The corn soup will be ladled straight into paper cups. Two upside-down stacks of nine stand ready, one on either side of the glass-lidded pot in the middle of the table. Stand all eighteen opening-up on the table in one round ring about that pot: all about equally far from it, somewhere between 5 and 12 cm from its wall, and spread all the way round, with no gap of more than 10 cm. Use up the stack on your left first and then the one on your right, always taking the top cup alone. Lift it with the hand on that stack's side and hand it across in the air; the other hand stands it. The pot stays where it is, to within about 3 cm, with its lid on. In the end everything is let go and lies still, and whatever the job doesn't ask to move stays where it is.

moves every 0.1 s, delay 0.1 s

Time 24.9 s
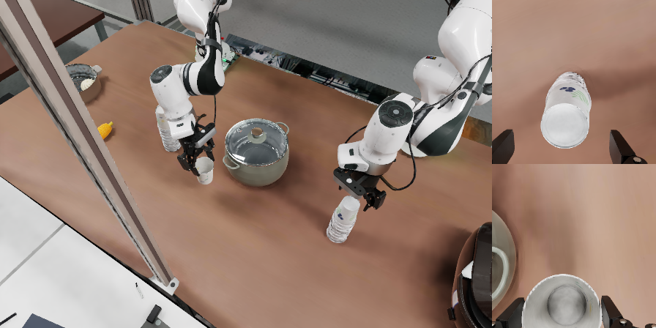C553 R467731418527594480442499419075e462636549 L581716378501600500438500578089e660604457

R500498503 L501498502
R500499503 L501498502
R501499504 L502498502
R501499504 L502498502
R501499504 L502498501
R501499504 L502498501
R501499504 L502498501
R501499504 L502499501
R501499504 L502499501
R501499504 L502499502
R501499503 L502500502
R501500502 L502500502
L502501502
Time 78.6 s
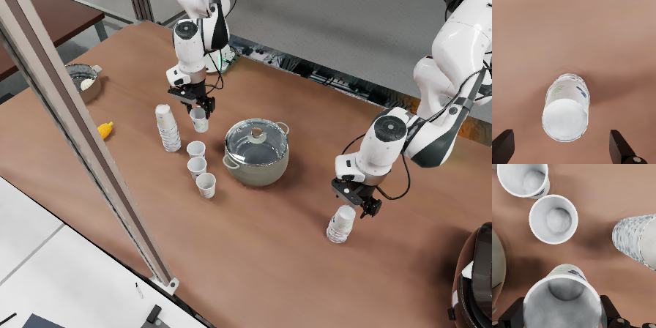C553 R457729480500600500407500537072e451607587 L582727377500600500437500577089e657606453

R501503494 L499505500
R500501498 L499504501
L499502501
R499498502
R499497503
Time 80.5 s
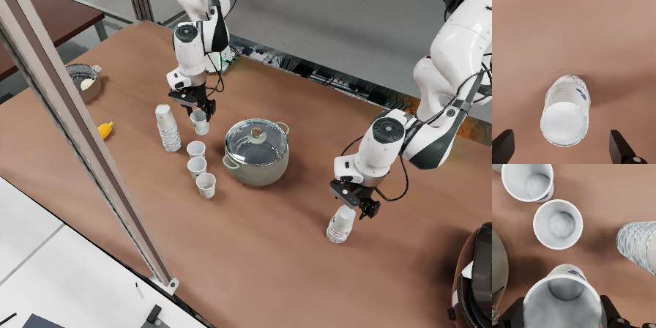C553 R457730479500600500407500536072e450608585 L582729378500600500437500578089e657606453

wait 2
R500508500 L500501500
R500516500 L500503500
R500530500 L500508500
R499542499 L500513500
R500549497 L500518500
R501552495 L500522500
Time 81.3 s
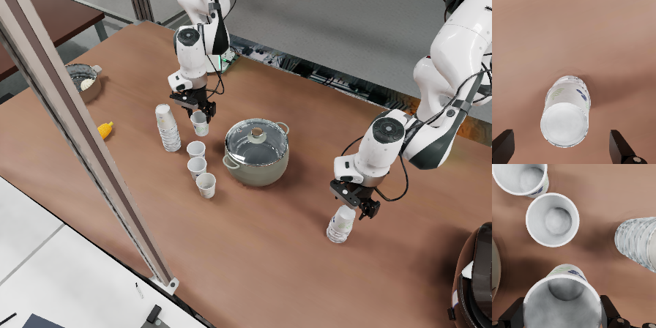C553 R456737481498600500407498536072e449609583 L582730377500600500437500578089e656606452

R502546493 L500524500
R503539491 L499525499
R503530491 L499524499
R503524491 L499523499
R503520491 L500521500
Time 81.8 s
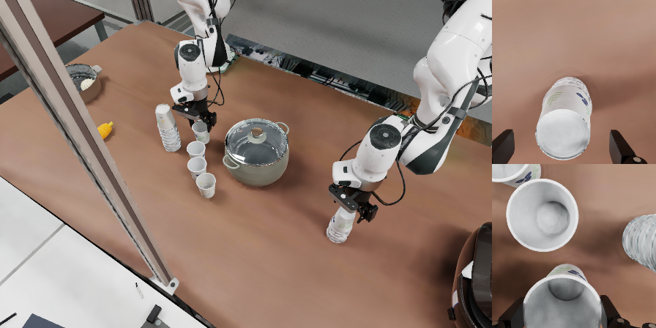C553 R456749482499600501407499536072e446612577 L582736377500600500437500578089e655607450

R502519492 L500519500
R502520492 L500516500
R502520492 L500514500
R502518492 L500511500
R503515493 L501509500
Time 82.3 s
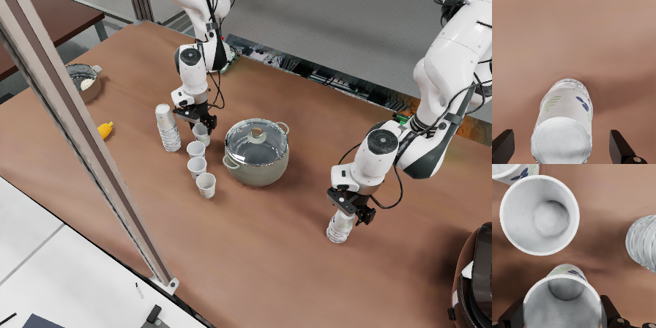C553 R456753481499600501407499536072e445613575 L582739377500600500437500578089e653608449

R503512493 L501508500
R502510492 L501508500
R502509492 L500507500
R502509492 L500506500
R502509493 L500503500
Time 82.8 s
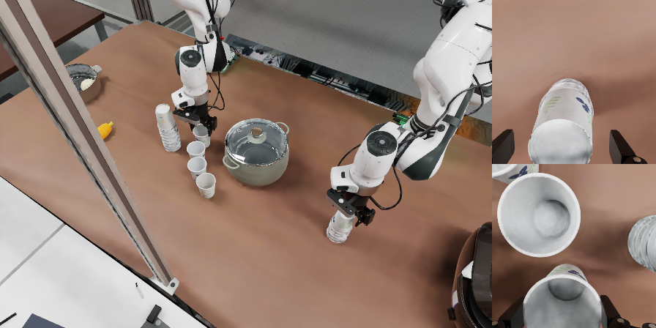C553 R456754481499600500407499536072e444614574 L582741378500600500437500578089e653609448

R502507494
R501503494
R500501495
R500501496
R500501498
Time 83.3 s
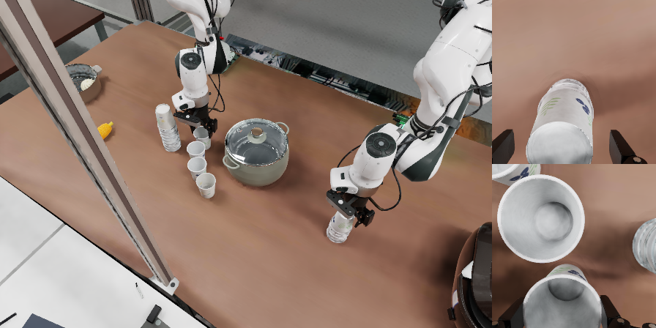C553 R457755480500600500407500537072e444615572 L582742378500600500437500578089e653609448

hold
hold
hold
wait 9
R500501501500500500517 L501500500500500499460
R500501501500500500517 L501500501500500499460
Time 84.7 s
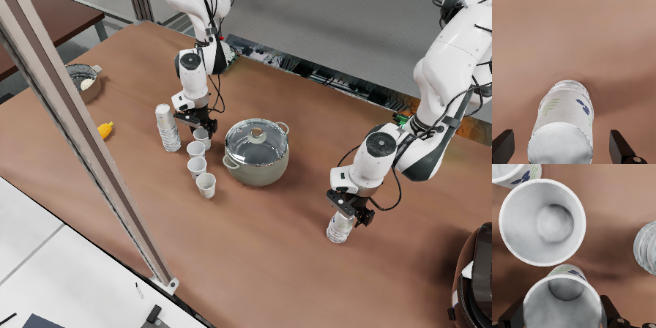C553 R457755479500600500407500537072e444615572 L581741377500600500437500578087e653609448

R500501501500500500517 L501500501500500499460
R500500501500500500511 L500500501500500500460
R500490499 L500500501501500500460
R499481498 L500500501501500500460
R500462499 L500491501501500500460
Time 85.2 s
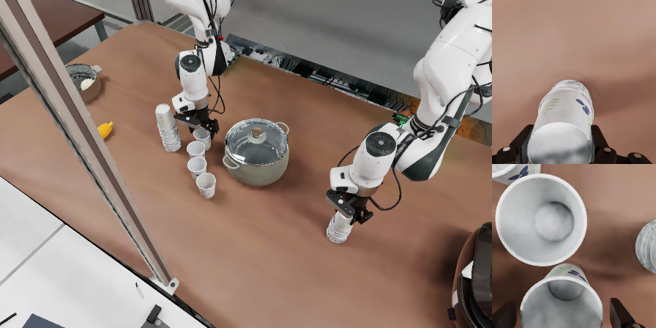C553 R457756479501600500407501537089e444615572 L582741377500600500437501578056e653608448

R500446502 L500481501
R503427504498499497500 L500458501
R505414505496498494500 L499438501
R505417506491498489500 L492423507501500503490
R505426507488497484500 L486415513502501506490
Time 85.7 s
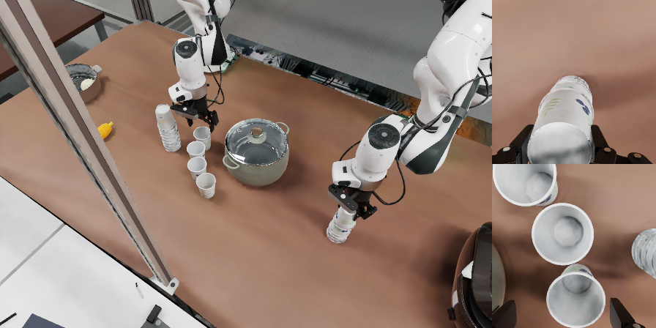C553 R459736474506600496407507536089e447610580 L582727377502600499437502578056e657606453

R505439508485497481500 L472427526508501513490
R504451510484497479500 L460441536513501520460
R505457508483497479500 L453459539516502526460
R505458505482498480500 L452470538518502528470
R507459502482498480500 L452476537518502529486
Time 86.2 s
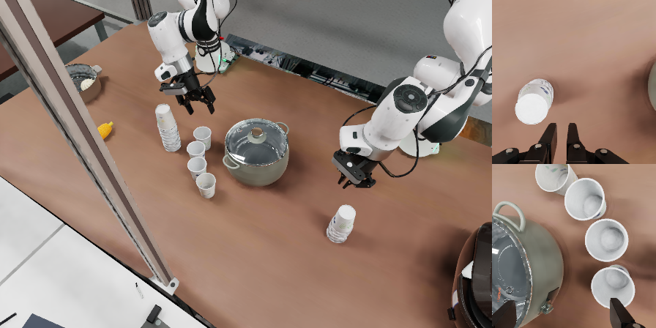C553 R463716471535591478413541528089e452605593 L569703388480597512439478576006e663602462

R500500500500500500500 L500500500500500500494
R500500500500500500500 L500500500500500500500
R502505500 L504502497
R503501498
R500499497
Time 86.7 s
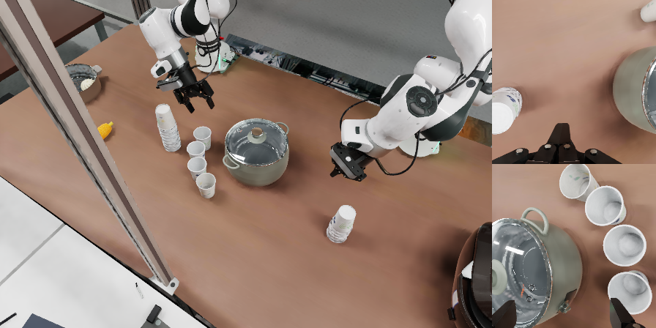C553 R464714470541588475415547525089e453604595 L566701391474595517441470575000e664602462

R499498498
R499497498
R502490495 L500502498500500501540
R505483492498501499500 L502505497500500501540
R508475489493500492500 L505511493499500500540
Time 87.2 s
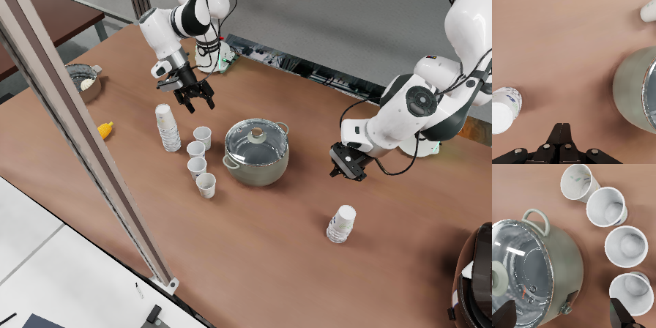C553 R465713469541587474416547525089e453604594 L566701391474595517441470575016e664602462

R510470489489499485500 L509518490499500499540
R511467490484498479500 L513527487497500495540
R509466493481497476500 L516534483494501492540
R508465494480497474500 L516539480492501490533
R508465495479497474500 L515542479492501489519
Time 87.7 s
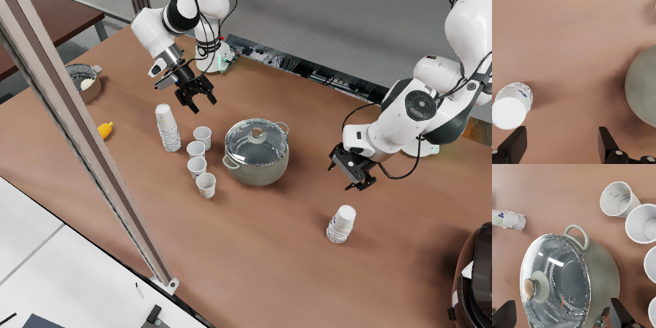C553 R470701462563566459432573512089e451605594 L572708387482598512439479576086e663603461

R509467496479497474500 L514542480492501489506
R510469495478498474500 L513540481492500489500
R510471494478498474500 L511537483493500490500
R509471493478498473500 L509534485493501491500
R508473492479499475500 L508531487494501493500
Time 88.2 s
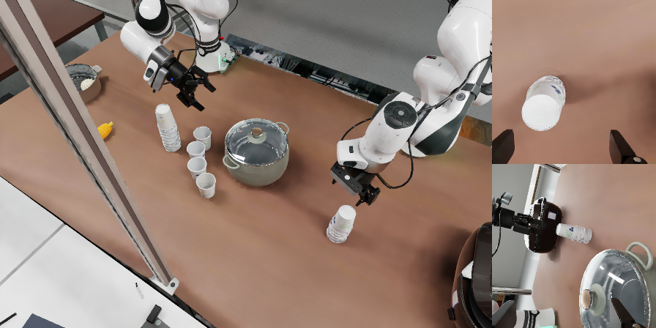C553 R474691459580533450457590492089e448606592 L578718382495600504437493577089e660604457

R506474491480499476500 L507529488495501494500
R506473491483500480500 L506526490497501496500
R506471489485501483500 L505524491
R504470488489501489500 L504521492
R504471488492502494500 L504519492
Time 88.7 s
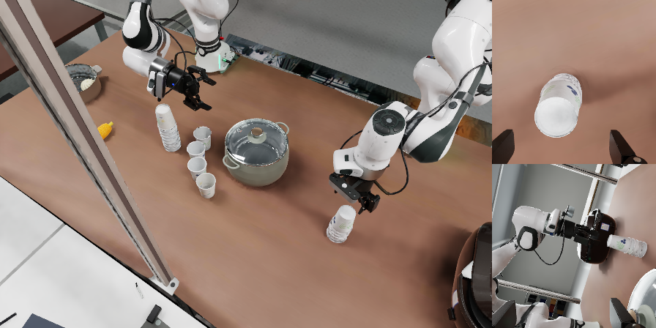C553 R478684456586504449480595475089e442608586 L580725379500600501437499578089e658605455

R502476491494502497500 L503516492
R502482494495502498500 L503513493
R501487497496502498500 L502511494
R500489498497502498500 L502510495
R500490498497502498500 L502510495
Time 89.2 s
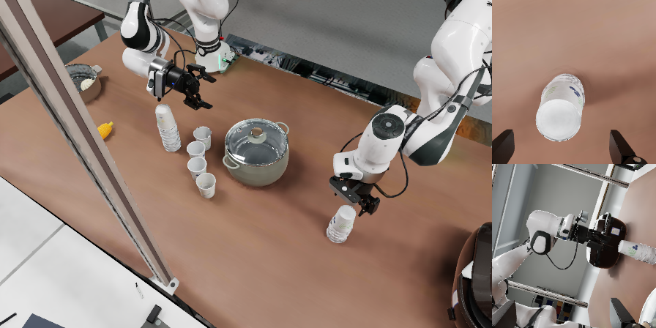C553 R478680455586502449481594473089e442608586 L581726379500600501437499577089e657606454

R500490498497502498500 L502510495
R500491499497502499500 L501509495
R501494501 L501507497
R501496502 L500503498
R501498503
